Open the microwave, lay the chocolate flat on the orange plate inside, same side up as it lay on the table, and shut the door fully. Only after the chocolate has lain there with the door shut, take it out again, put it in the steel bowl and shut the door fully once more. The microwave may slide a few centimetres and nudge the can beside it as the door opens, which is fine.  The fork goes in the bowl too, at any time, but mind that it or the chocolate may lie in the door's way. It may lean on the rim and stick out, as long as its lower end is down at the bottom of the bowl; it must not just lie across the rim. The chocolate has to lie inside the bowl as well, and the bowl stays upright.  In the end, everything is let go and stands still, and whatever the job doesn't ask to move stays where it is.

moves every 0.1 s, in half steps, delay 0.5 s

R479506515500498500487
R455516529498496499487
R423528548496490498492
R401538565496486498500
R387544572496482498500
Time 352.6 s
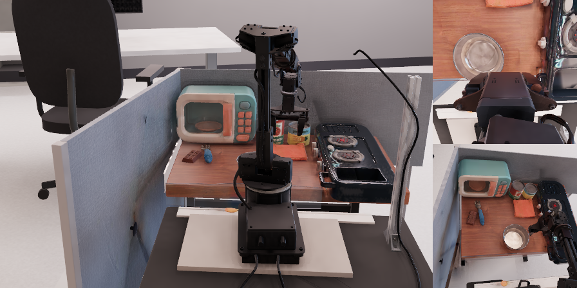C521 R543615558500600508401499511051

R385548571496480498500
R388552570496478498500
R391556569496478498500
R401554560497482497500
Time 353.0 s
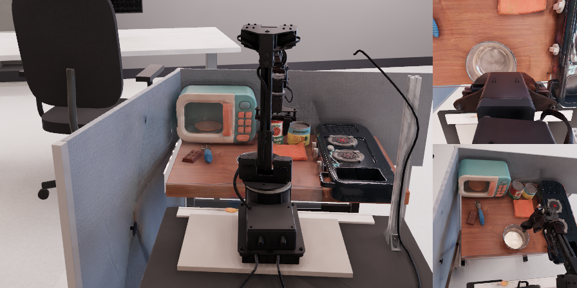C521 R534617564499600509401498511039

R410552553499484497500
R434540537499486497500
R453530524497490497500
R475520509497494497500
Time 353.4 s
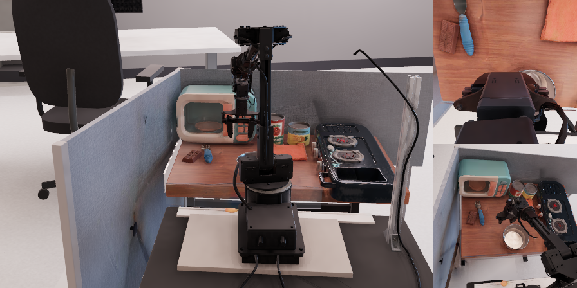C521 R514625580497600509400497501039

R487512501
R493510495
R495510496
R495510496
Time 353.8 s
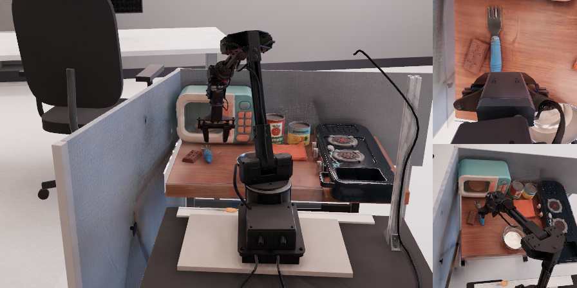C521 R499632590497599510400497492039

R494510493
R495506496
R496504498
hold
hold
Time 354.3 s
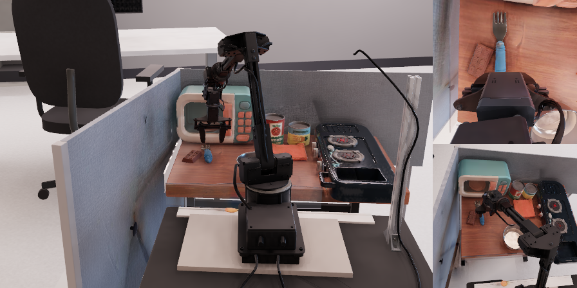C521 R498633592497599510400498491039

hold
hold
R496518498
R492538499500496500500
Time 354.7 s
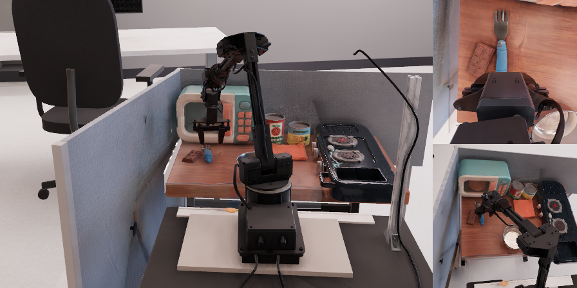C521 R497633591497600509401498490039

R493550497
R497554497
R501540498
R502528494
R502514496500500500472
R503506499500500500472
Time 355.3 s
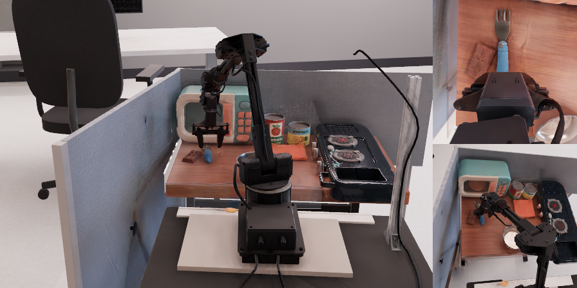C521 R496637592497600510401498490039

R501504498500500500484
R501504498500500500490
R501504498500500500490
R501504498500500500491
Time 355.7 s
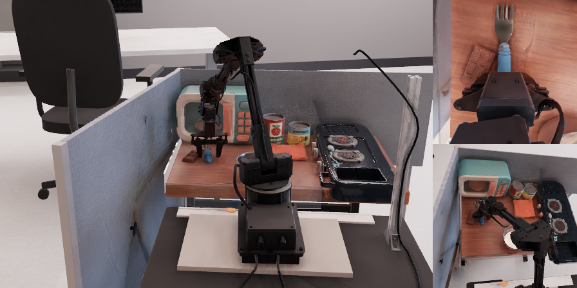C521 R496643592497599510401498489033

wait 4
R504472495502502501490
R508442492504506502490
R532422470517526501490
R555400458534546501490
R578412433544552499490
R594428420546554493490
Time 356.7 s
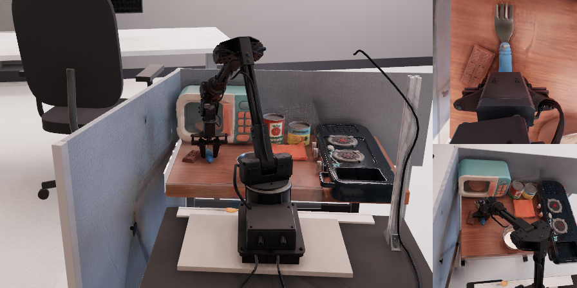C521 R496644592497599510401498489021

R594462416538542492490
R586486425534530492490
R564502445522520494490
R543504464515512495490
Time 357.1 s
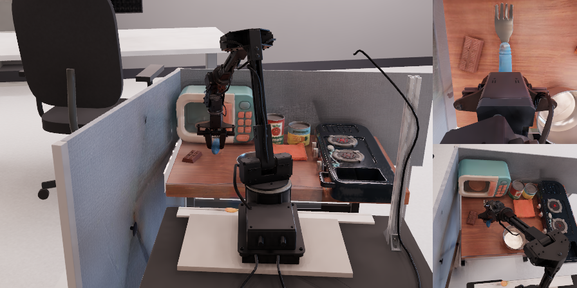C521 R502632583502597523401499511021

R521498487510506498490
R508492497
R502490505
R503490503
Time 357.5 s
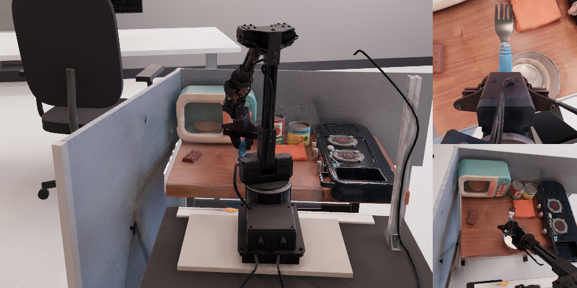C521 R519628567517589543407500537021

R503490503
R502490505
R503494503
R504496502
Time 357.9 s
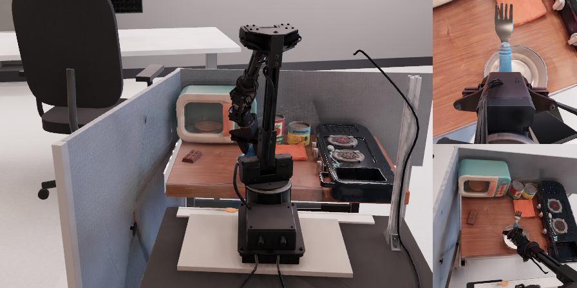C521 R523629563520587546409500540021

R502496501
hold
hold
hold
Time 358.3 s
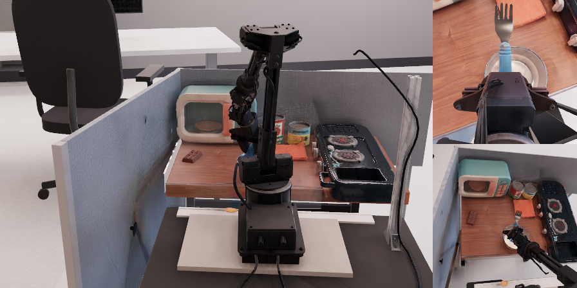C521 R523629564520586547409499540021

R505518498
R509536495
R505546493
R503550493494500500490
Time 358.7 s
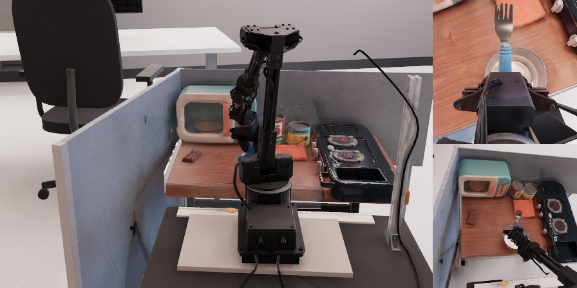C521 R523628564520586547409499541021

R500542494494498500490
R499536493
R499528493
R499522493
R498516495
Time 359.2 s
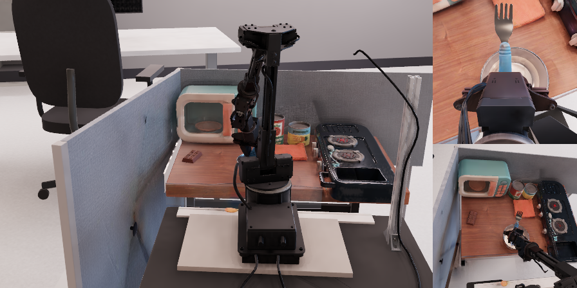C521 R525633565521584550409497542021

R500514496
R498512495497500501514
R499510493497500501514
R498508495496498500510
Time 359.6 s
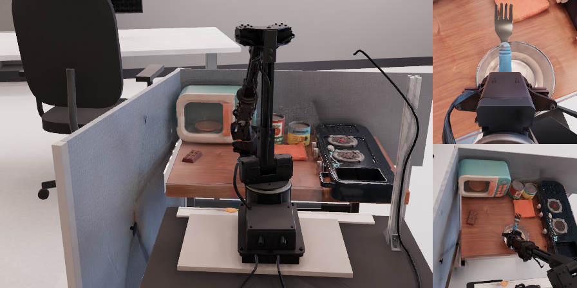C521 R525638565521584549409498542021

R498508495
R500506496
R500506496
R499506497
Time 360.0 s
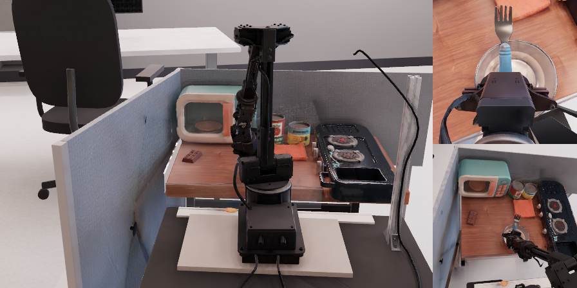C521 R525639565521584549409498542024

R499504497
hold
hold
hold
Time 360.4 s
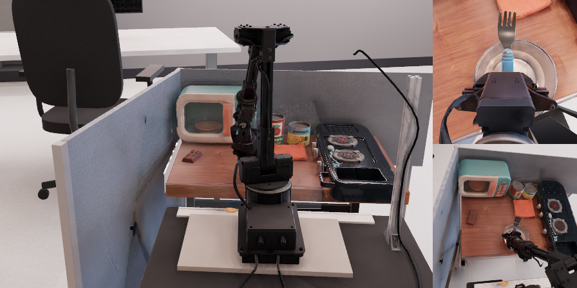C521 R525639564520585549409498541033

R499490497
R500478496
R495464496
R494452500
R484450513497502503518
R470450524489504506518
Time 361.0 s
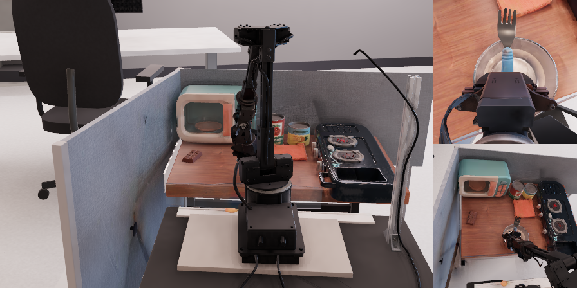C521 R525640564520586547409499541033

R446456551479504513510
R428464567471504518500
R419480574466500518500
R417496569461496516500
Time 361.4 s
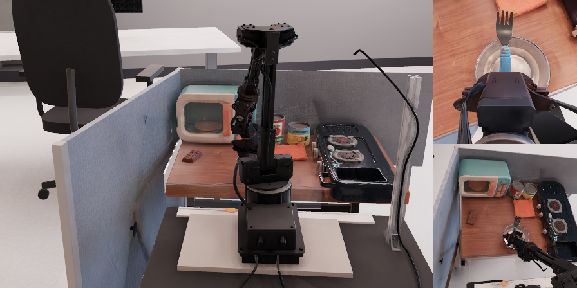C521 R524635561520588543409500542037

R416510567461494516500
R416518565463492517500
R420528555465488516500
R424530551466488514500
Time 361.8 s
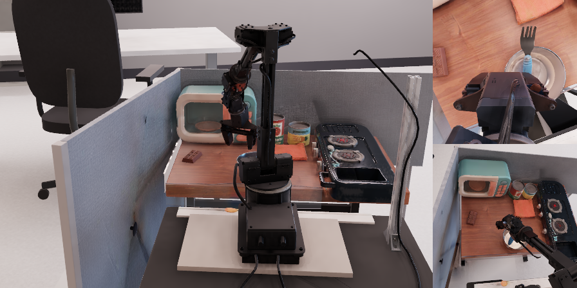C521 R514627571512595528411498546050

R435530540469488511500
R444528535476488510500
R461520521484492506500
R473514513490494502500
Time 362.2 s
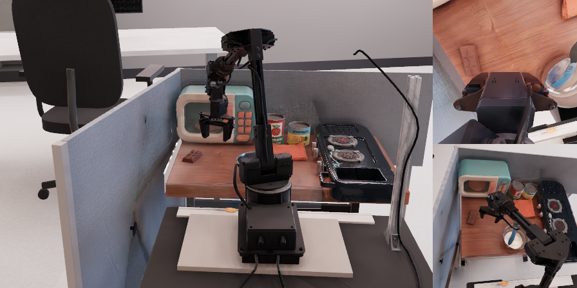C521 R498628584499600501410498543050

R483504504496496500500
R489498500
R493496497
R493496497
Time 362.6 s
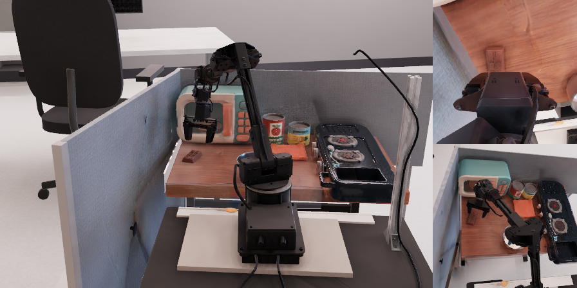C521 R487633593491598482407499537050

R493496497
R493496497
R494496498
R496496498
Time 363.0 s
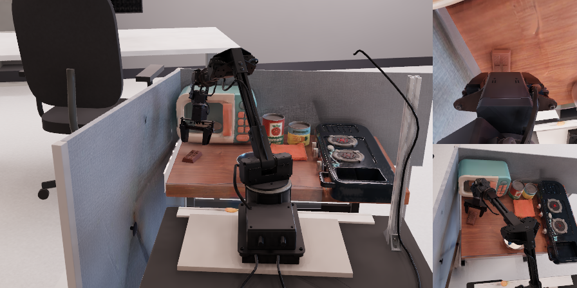C521 R486635594491597479407499536050

R497496501
hold
hold
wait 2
R501518503
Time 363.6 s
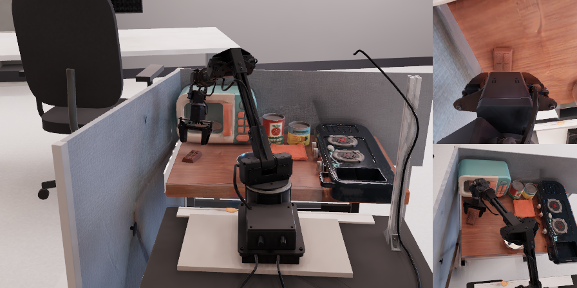C521 R485635594491597479406499535050

R504536506
R503548508
R504552510
R505538509
R506526507
R503514508502502501472
R502508505502500501472
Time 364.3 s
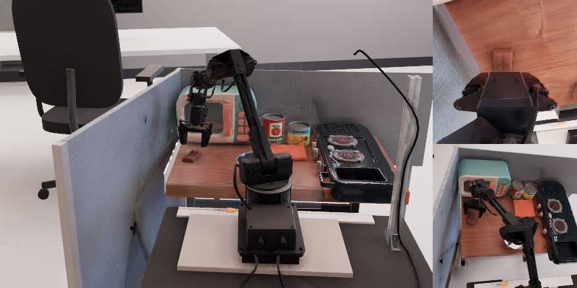C521 R485638594491597477406500535050

R503504503502500501483
R502504505502502501492
R502502505502502501492
R503504503502500501492
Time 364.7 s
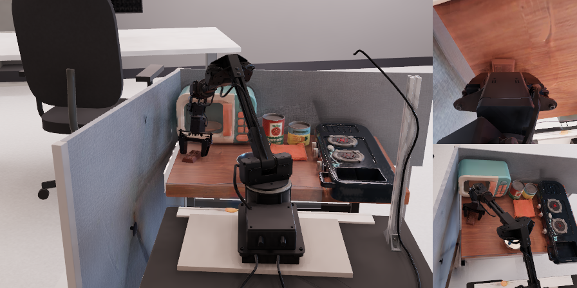C521 R485644594492597477406500534045

R503504503
hold
hold
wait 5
R508484492500504500490
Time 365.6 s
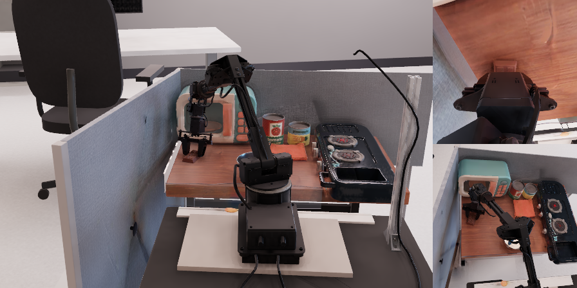C521 R484644595491597477406500534032

R514466487500506500490
R535462463500516500490
R553458446503526499490
R560480439500532500490
R559506438497532501490
R541524454496522500490
R522526473496512500490
R505512489498506499520
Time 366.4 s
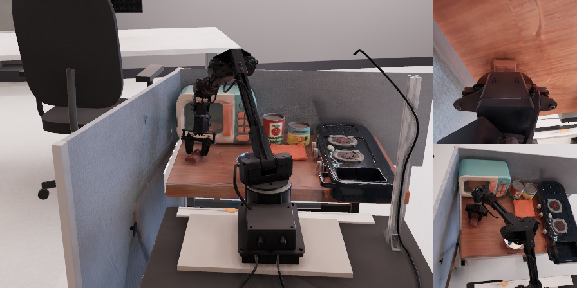C521 R488642590490597479408499539032

R501502492498502499520
R500498494498502499514
R500498494
R500498494
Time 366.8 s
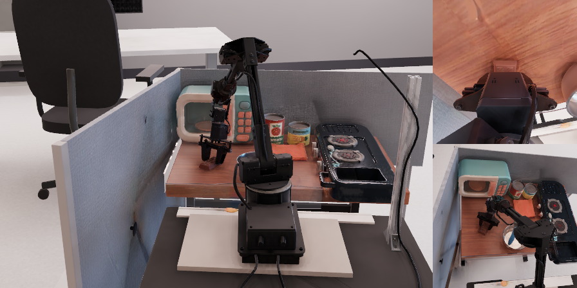C521 R497644581486597481416498554032

R500498494
R500498496
R500498496
hold
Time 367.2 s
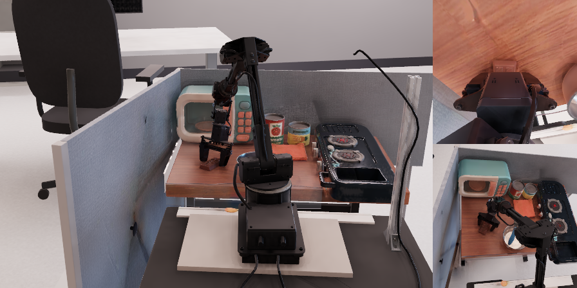C521 R498645581485597482417497555050

hold
hold
R500472500500498500500
R499446502503496499500
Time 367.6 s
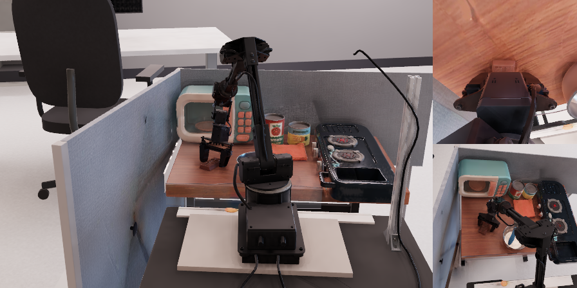C521 R498645580485597482417498556050

R515422532514482493500
R528410564524470489500
R532406594536460487500
R538404605541454485500
R533418607544454488500
R525436601542456492500
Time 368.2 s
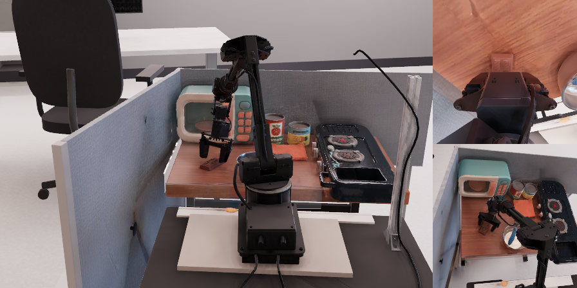C521 R498640580487597481416500555050

R513460577533466494500
R506482557525476497500
R505494530514488497500
R505498513505496498500
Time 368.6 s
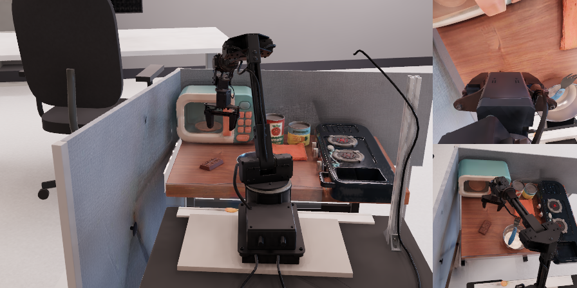C521 R504622597499600502404498528050

R506498507
R504498506
R505500504
R505500504
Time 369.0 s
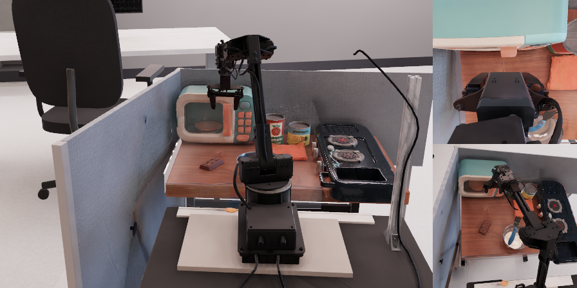C521 R506614610499597522400497506050

R505500504
R503500503
hold
hold
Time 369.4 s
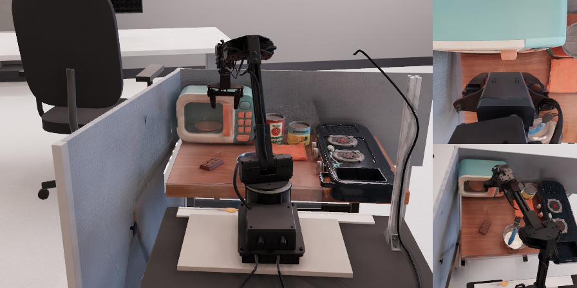C521 R507614611499597523400497505050

hold
hold
R504520517
R506540533
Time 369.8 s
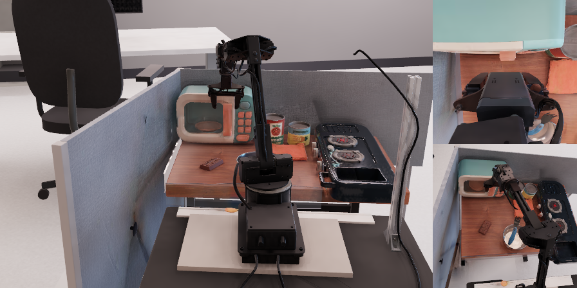C521 R507614612499597524400498505050

R508544532
R506536522
R504516512500500500460
R500504506502500501460
R499498502502500501472
R499498502502500501484
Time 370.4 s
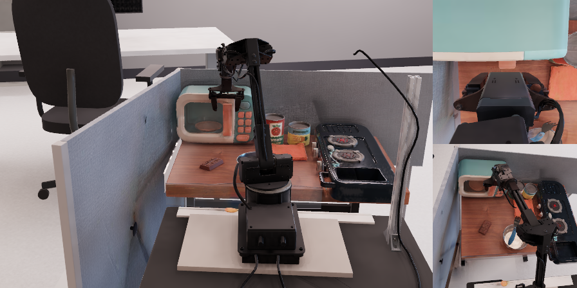C521 R507617615499597525400498504050

R499498502500500500484
R499498502500500500484
hold
hold
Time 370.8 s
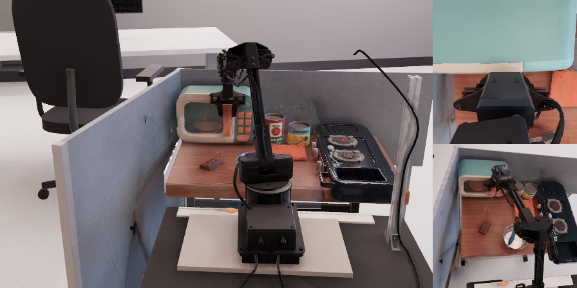C521 R509622618500597523400499504026

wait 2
R496500490500508500490
R494498478502518501490
R487500464500530500490
R481500453499536502490
R468500441499546502490
R461498434500554500490
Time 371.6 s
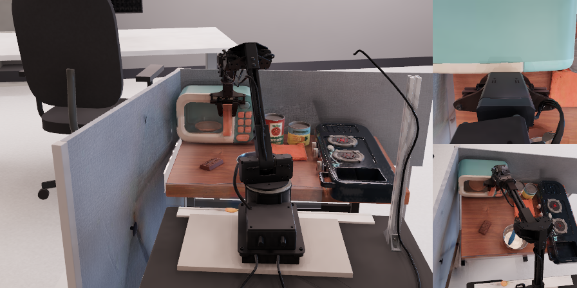C521 R509622618500597523400499504026

R454500433500554500490
R451500436499554502490
R447500445497556501490
R446500449497558501490
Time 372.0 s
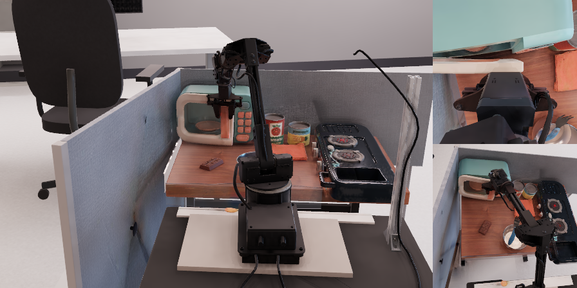C521 R506622611505597524403499526026

R440500457500560500490
R437502463498562499490
R434502472497560501490
R433502483500560500490
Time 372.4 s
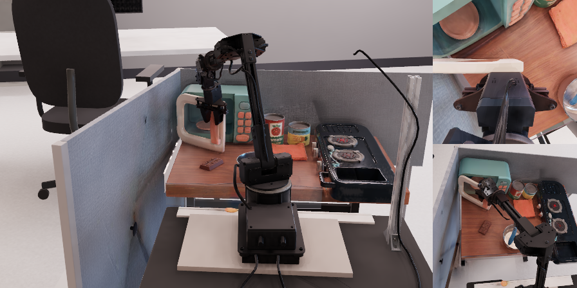C521 R498622601513597522418498557026

R447502491500548500490
R460502496500536500490
R481502499499520502519
R492502499499508502519
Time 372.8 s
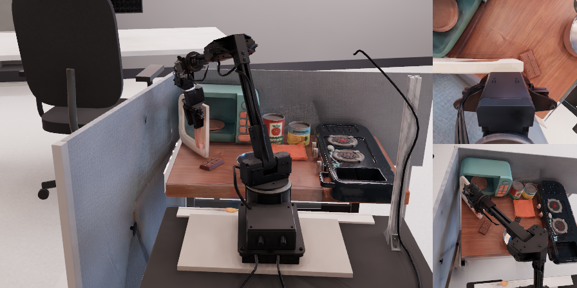C521 R484622591520597512454498589026

R500500500500504500514
hold
R502502496
R502504496
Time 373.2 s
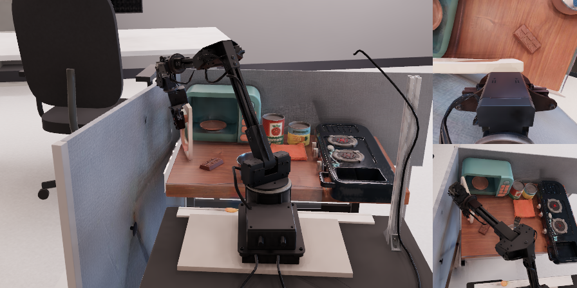C521 R474622590524597505481499598027

R502504496
hold
hold
hold
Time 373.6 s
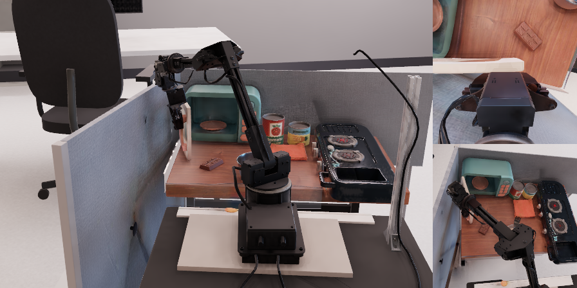C521 R473621590523597506483498599043

hold
hold
R490476498500500500508
R480454496500498500508
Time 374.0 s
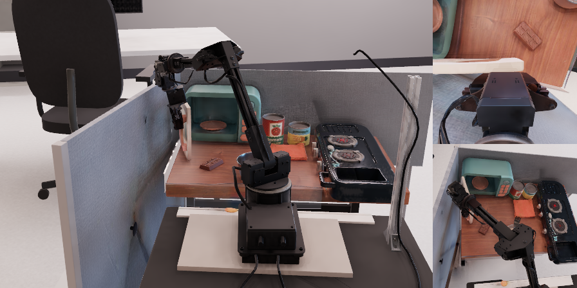C521 R473621590523597506484498599043

R486436481502490494505
R499428467503480488500
R517434440511462470500
R534438425517450455500
R548478433522452442500
R552510454533456438500
R554556475535456443500
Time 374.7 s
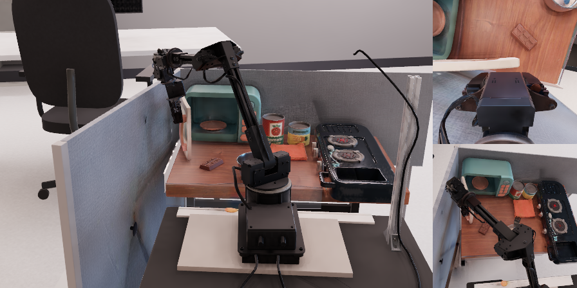C521 R473615589525597504484500599050

R553588492532450450500
R543598501519450469500
R533598505506450485500
R519578506499462493500
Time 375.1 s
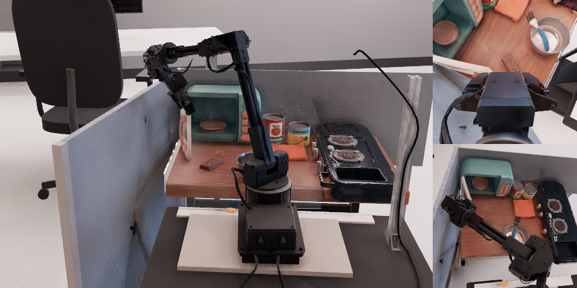C521 R483607577553580528456498590051

R516554503495476496500
R509526504498488499500
R504510500
hold
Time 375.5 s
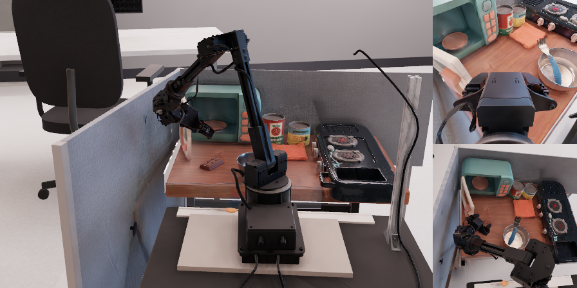C521 R492623577557554562428495570051

hold
hold
hold
hold
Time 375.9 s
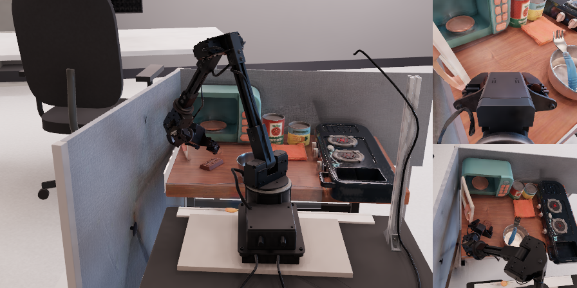C521 R495633578549554569419498559051

R503518503
R504536506
R508548508
R510548508
R506534507
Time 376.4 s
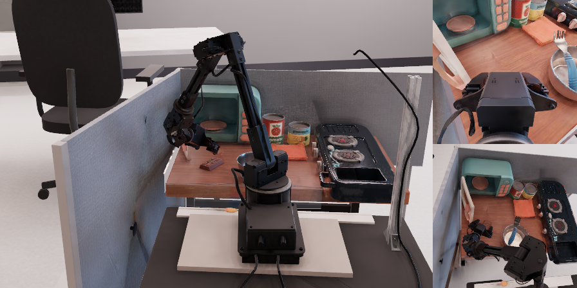C521 R495633578548554569419498558051

R504522506
R500508506500502500472
R498502504502502501472
R497498503502502501483
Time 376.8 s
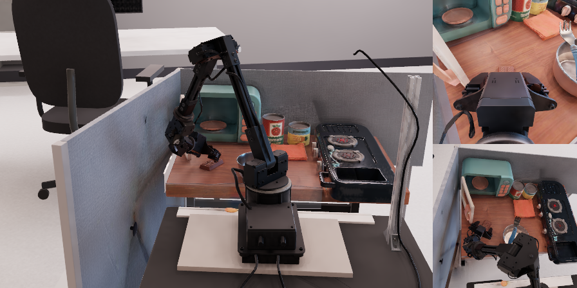C521 R496640579548553570418498557051

R498498504502502501491
R498498504500500500491
R498498504500500500491
hold
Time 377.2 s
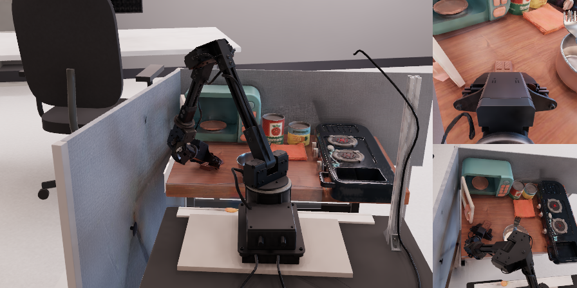C521 R497644580549554569418500558037

hold
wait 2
R503478503500498500490
R506456507500496500490
R522444531502482501490
